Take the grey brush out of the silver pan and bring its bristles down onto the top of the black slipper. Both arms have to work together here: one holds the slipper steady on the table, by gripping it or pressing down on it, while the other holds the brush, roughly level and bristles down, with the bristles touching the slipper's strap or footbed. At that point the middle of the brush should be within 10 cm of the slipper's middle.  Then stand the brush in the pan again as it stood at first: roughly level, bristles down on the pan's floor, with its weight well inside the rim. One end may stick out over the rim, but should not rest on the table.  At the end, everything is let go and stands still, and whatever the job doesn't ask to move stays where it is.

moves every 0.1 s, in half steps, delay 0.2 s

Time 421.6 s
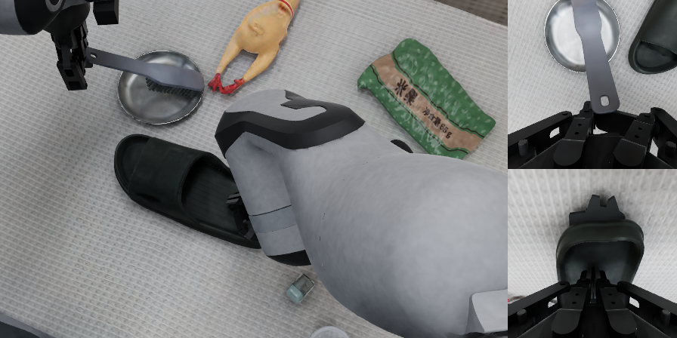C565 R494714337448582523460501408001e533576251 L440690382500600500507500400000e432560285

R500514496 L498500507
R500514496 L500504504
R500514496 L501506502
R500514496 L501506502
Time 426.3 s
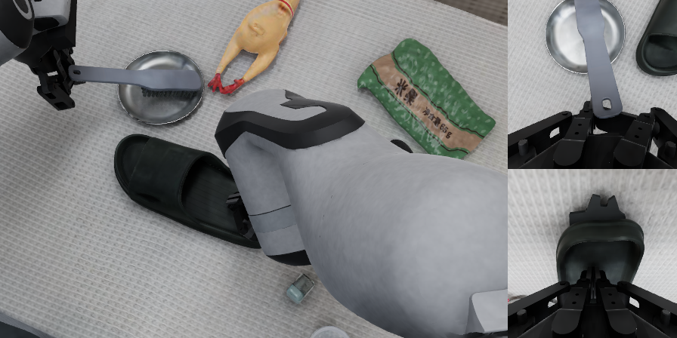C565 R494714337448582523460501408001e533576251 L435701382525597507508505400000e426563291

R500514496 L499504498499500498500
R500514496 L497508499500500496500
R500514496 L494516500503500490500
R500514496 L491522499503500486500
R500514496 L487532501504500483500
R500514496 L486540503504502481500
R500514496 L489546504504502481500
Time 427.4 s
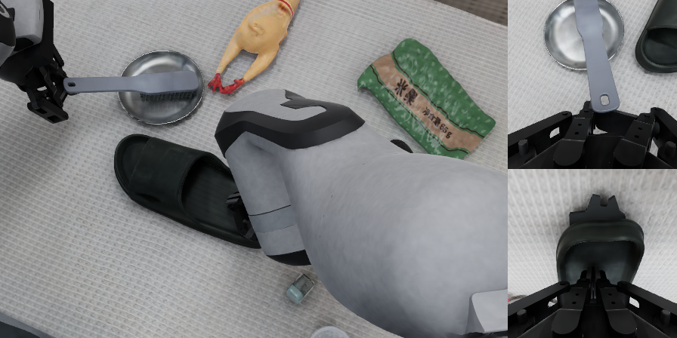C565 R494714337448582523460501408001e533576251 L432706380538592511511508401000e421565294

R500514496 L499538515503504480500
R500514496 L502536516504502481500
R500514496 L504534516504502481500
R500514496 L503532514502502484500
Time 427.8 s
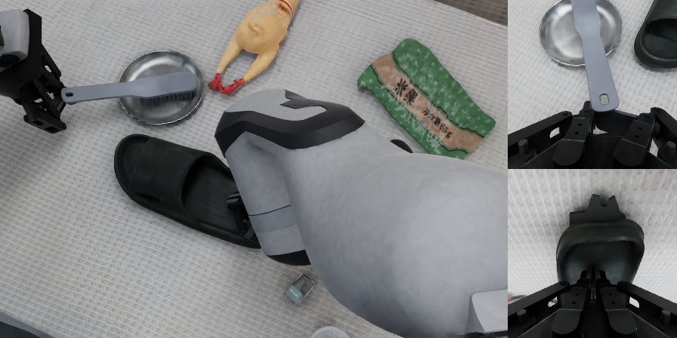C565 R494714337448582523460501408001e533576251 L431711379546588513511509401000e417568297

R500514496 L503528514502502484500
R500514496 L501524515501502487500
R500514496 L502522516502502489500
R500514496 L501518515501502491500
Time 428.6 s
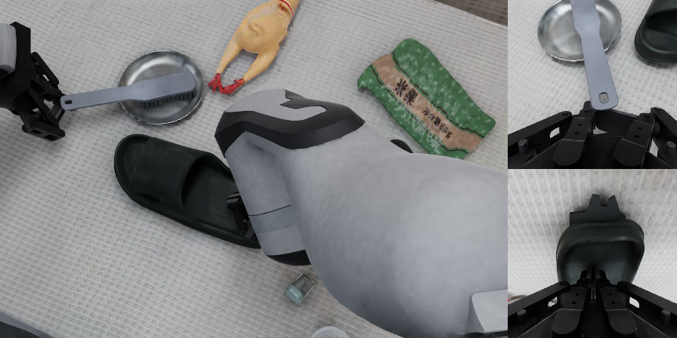C565 R494714337448582523460501408001e533576251 L430715378554583515511510401000e413571300

R500514496 L492512512
R500514496 L488512509
R500514496 L486512508
R500514496 L483512506
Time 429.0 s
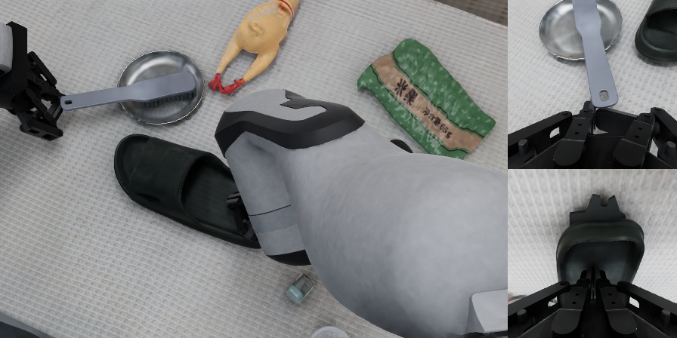C565 R494714337448582523460501408001e533576251 L429715378554583515512510401000e413571300

R500514496 L480510503
R500514496 L475504503
R500514496 L470500501
R500514496 L470490501499504498540
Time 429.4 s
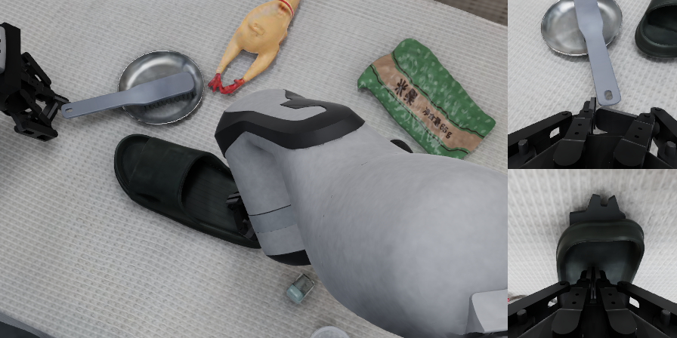C565 R494714337448582523460501408001e533576251 L427715378554582516513511401000e412571300

R500514496 L470482499499504498540
R500514496 L476474499499506498540
R500514496 L482468498497506499540
R500514496 L489470498497504499540
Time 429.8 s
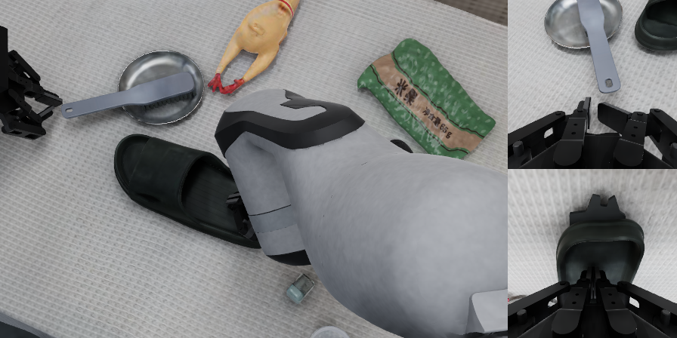C565 R494714337448582523460501408001e533576251 L423713378555582516513511401015e411570299

R500514496 L494474496497504499540
R500514496 L497482493496502500540
R500514496 L498488490493502498540
R500514496 L498494488493502498533
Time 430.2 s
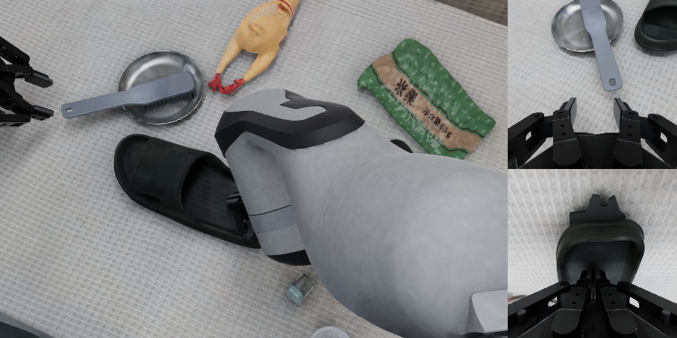C565 R494714337448582523460501408001e533576251 L421709379555582517511513402048e411568297

R500514496 L498498488493500498524
R500514496 L496500491493500498516
R500514496 L496500491493500498508
R500514496 L497498493494500500500
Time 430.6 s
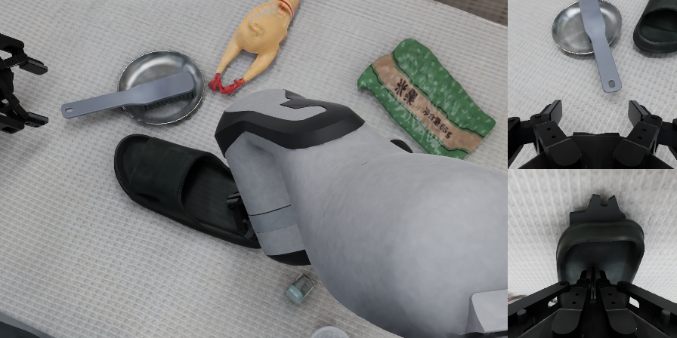C565 R494714337448582523460501408001e533576251 L422708379555581517511513401081e411568296

R500514496 L498498494494500500500
R500514496
R500514496
R500514496
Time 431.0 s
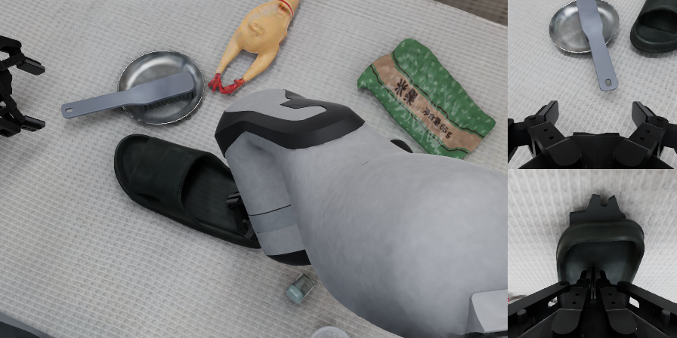C565 R494714337448582523460501408001e533576251 L421708378556582515511511401085e411568296

R500514496
R500514496
R500514496
R500514496 L512498504497496510476
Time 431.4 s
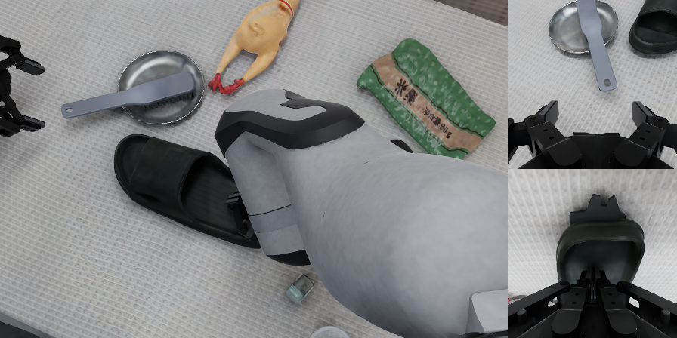C565 R494714337448582523460501408001e533576251 L421708377556582514511510401085e411567296

R500514496 L523494504494492517476
R500514496 L541486508489486532479
R500514496 L558480506485482544488
R500514496 L570478505482480554500
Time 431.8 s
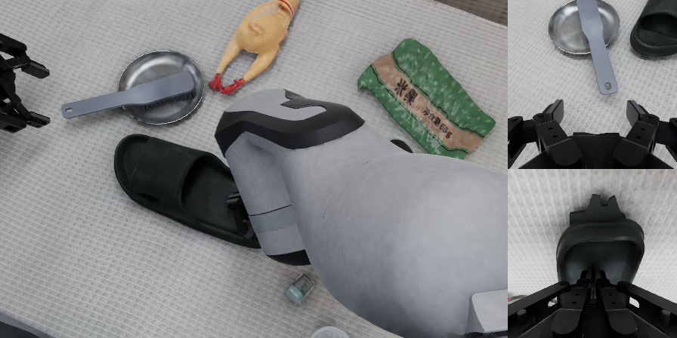C565 R494714337448582523460501408001e533576251 L423707378552584513513507401069e414567295

R500514496 L576476503484476558500
R500514496 L572488504485476557500
R500514496 L548496503490480542500
R500514496 L545506506490478542500
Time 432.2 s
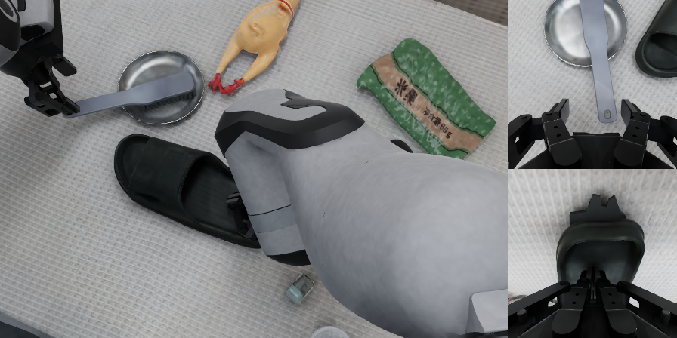C565 R494714337448582523460501408001e533576251 L434704379528596506520500402061e424564293

R500514496 L535522508492482535500
R500514496 L537534514492484531500
R500514496 L535546514494490517500
R500514496 L525554514497494510500
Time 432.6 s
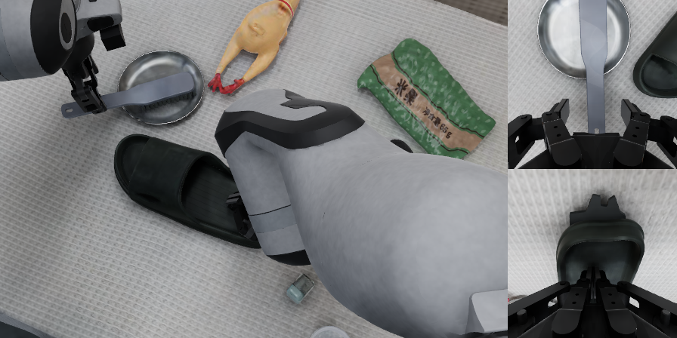C565 R494714337448582523460501408001e533576251 L443704379506600502529500404061e433564291

R500514496 L509554514
R500514496 L499548513
R500514496 L498538516
R500514496 L500530517
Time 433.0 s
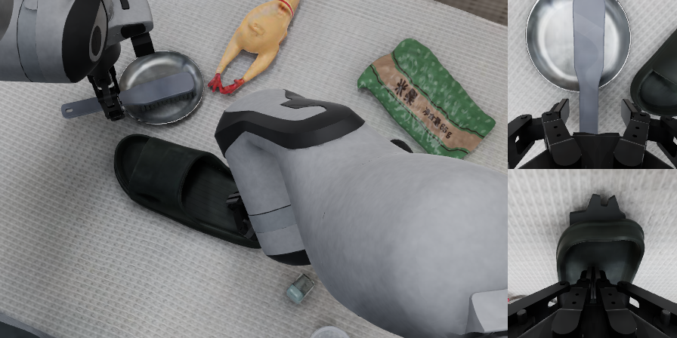C565 R494714337448582523460501408001e533576251 L447709378501600499532499405061e438566294

R500514496 L503522518
R500514496 L503518518
R500514496 L505516518
R500514496 L505516518
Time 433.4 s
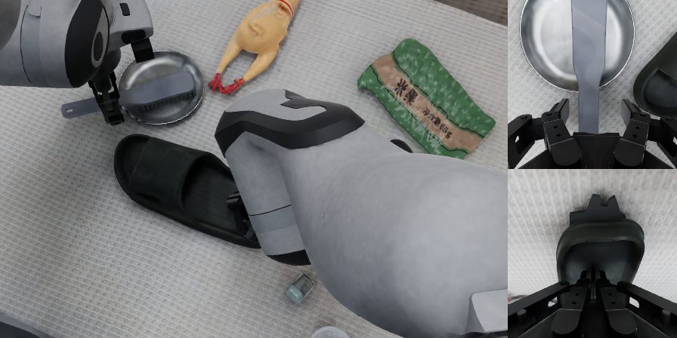C565 R494714337448582523460501408001e533576251 L446711378500600498532498405061e438568296

R500514496 L503514514
R500514496 L504512509
R500514496 L504508505
R500514496 L505502502
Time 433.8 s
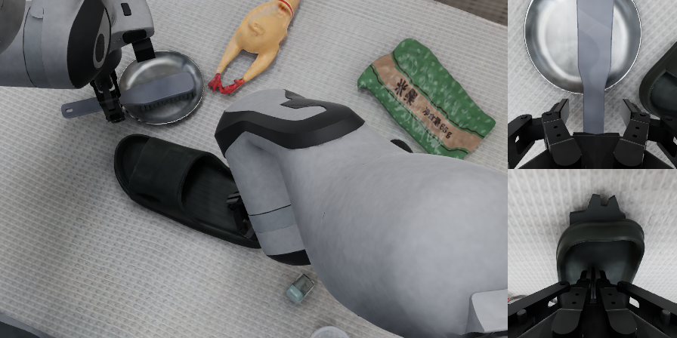C565 R494714337448582523460501408001e533576251 L446712380499600500532500405061e439569297

R500514496 L504498500
R500514496 L504496499
R500514496 L501496497
R500514496 L500496496
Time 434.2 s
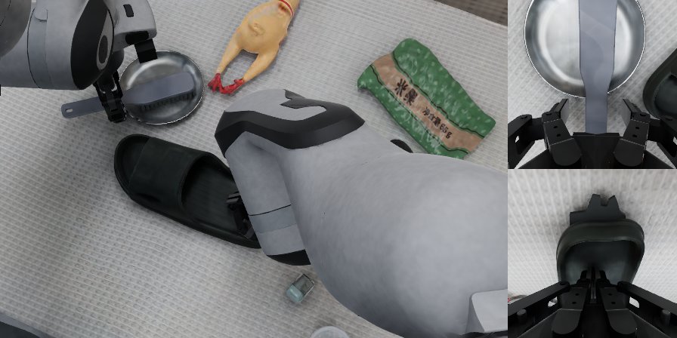C565 R494714337448582523460501408001e533576251 L447714380499600500532500405061e439570298

R500514496 L499496496
R500514496 L499496496
R500514496 L499496496
R500514496 L499496496
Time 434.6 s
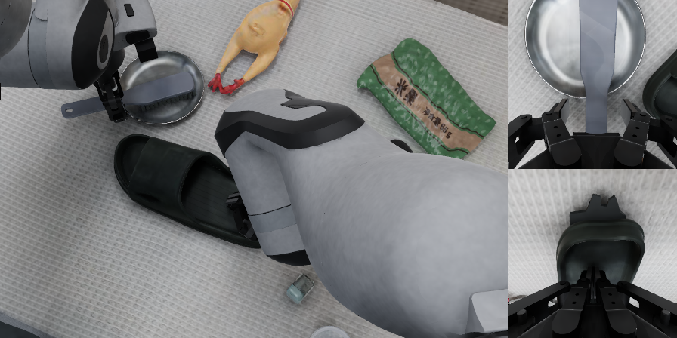C565 R494714337448582523460501408001e533576251 L447713380500600500532500405061e439570298

R500514496 L499496496
R500514496 L499496496
R500514496 L499496496
R500514496 L500496496
R500514496 L500498496
R500514496 L500498496
R500514496 L500500496
R500514496 L499500496
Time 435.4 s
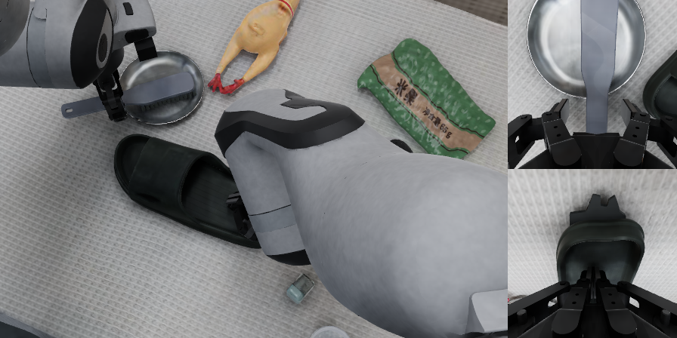C565 R494714337447582524460501408001e533576251 L447713380500600500533500405061e439569298

R500514496
R500514496
R500514496
R500514496
R500514496
R500514496 L500500500500502500460
R500514496 L500500500500500500460
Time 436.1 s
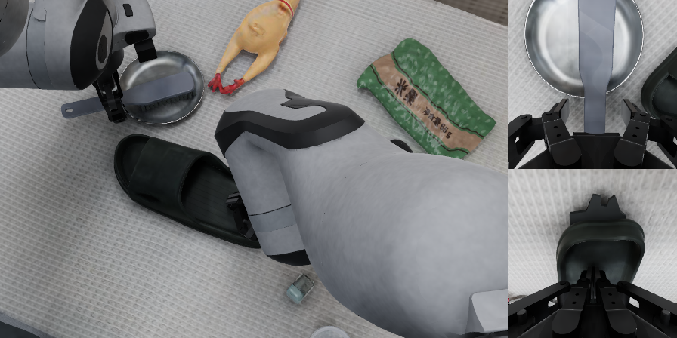C565 R494714337447582524460501408001e533576251 L447713380500600500532500405061e439569298

R500514496 L500500500500500500460
R500514496 L500500500500500500460
R500514496 L500502500500500500460
R500514496 L500502500500500500468
